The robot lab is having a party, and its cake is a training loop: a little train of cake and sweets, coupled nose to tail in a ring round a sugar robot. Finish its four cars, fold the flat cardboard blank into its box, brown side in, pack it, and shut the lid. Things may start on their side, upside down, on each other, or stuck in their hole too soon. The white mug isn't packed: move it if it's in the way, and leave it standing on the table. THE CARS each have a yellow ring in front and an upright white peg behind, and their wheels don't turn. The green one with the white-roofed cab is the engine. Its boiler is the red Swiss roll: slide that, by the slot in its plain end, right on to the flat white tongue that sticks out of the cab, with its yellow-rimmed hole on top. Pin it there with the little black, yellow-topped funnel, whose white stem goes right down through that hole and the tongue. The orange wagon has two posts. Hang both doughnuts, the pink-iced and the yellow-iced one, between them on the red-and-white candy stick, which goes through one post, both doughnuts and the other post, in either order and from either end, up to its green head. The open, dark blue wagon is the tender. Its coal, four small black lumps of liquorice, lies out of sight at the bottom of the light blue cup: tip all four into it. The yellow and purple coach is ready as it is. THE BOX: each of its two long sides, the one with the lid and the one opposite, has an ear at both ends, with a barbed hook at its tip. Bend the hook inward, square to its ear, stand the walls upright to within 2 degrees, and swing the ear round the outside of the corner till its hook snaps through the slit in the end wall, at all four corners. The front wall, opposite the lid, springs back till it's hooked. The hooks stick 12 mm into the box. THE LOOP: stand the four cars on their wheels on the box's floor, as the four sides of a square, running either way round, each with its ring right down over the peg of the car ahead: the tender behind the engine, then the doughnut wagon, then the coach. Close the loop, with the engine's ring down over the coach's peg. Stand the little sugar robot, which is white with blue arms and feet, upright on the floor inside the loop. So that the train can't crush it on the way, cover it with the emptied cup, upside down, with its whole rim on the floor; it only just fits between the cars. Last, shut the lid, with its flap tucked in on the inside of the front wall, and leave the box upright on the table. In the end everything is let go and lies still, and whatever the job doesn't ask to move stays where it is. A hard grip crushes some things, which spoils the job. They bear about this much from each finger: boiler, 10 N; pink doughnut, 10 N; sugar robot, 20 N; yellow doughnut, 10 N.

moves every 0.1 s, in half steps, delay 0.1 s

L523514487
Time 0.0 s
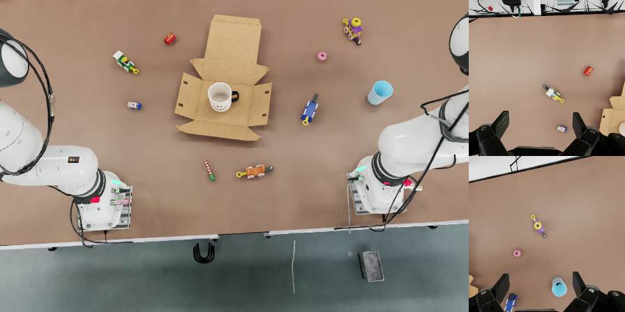C572 R635667467503600507599498487088e631619344 L365673460499599511600501500089e368620335

L545530473
L565542460497498500500
L557534459
L558532450
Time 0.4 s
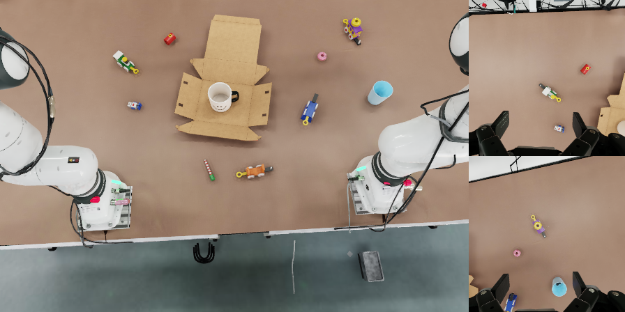C572 R635667467503600507599498487088e631619344 L370677459500600509600500499089e369620333

L556530449
L561536442
L549526449
L551530448501496502500
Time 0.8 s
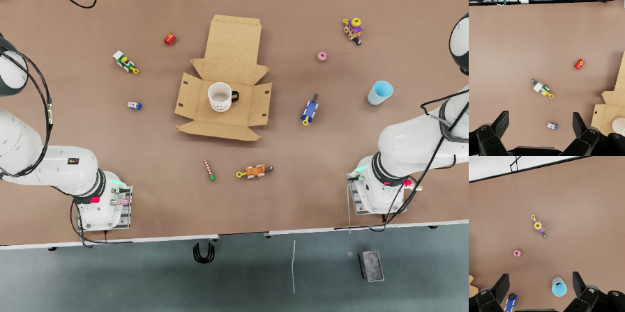C572 R635667467503600507599498487088e631619344 L379682455500600508600500499089e370619330

L552532447
L560538443
L547528453501496502500
L549530449
